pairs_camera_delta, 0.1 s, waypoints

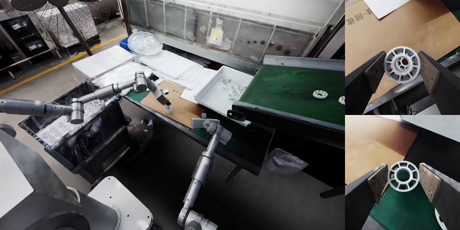R 187 38 974, 3 -7 100, 100 5 -3, 46. L -36 -92 1010, 45 38 81, 45 69 -57, 46. Camera 814, 0 -64 -77

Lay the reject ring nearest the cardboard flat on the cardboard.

R: position x=-42 y=-14 z=+9 rotation rx=-0.1 ry=+3.7 rz=+3.5 grip=-15 | L: position x=-13 y=-11 z=+0 rotation rx=-0.6 ry=-0.3 rz=+0.0 grip=-15
